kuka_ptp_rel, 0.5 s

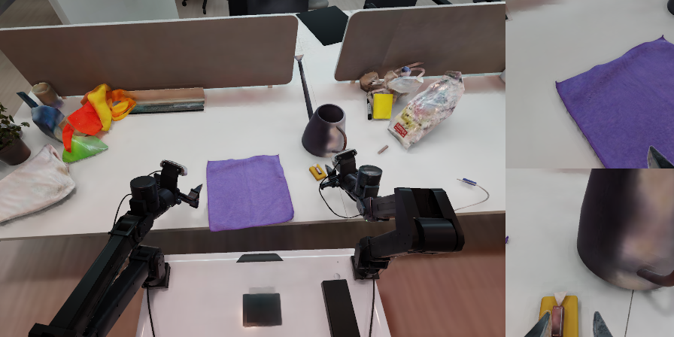R joints -2 76 11 44 -21 -10, 328 -263 83, 87 31 -38, 34 -94 2, 27. L joints -12 30 18 -14 13 8, 248 215 146, 79 -40 -46, -45 -89 -1, 88. Camera -194 7 847, 57 0 -82, -3 -100 -3

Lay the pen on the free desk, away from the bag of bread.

R: PTP_REL {A1 -13.07, A2 12.51, A3 21.03, A4 -18.26, A5 8.36, A6 1.90}
R: GRIP(26.7)
L: GRIP(88.4)
